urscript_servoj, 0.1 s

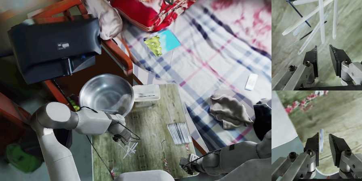R joints 64 34 -166 131 58 -8 9, 173 -270 84, 8 21 -97, 93 -36 -1, 19. L joints -38 -71 112 -102 -26 20 35, 364 93 66, 1 0 -100, -70 71 0, 19. Camera 75 16 1336, 44 -3 -90, -6 -100 0
servoj([1.1165, 0.5934, -2.9011, 2.2814, 1.0049, -0.1476, 0.1614]) # right
rq_move(207) # right
servoj([-0.6590, -1.2341, 1.9526, -1.7827, -0.4606, 0.3465, 0.6158]) # left
rq_move(207) # left

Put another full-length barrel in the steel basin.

rq_move(206) # right
servoj([-0.5858, -1.2621, 1.9629, -1.7314, -0.4490, 0.3509, 0.5841]) # left
rq_move(206) # left
